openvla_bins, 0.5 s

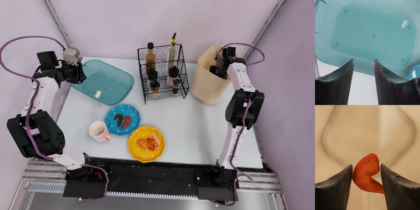R 328 -123 976, -6 10 99, 100 8 5, 42. L -386 -148 845, 22 -36 91, 96 25 -13, 30. Camera 864, 2 -51 -86

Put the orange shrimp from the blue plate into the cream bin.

128 137 133 121 130 133 0 128 128 128 128 128 128 88
